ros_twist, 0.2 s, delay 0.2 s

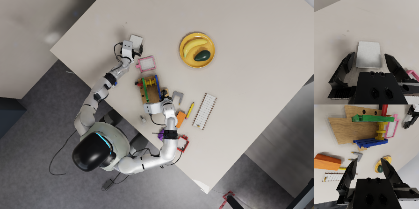R 353 -31 137, 24 35 -90, 48 77 43, 64. L 448 300 24, 77 39 -50, 46 -89 1, 82. Camera 266 -65 1327, 3 3 -100, 71 -70 0

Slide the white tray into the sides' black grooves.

right_twist: {linear: {x: 0.000, y: 0.000, z: 0.000}, angular: {x: 0.00, y: 0.00, z: 0.00}}
right_gripper: {position: 0.064}
left_twist: {linear: {x: 0.008, y: 0.005, z: -0.008}, angular: {x: 0.00, y: 0.00, z: 0.00}}
left_gripper: {position: 0.078}
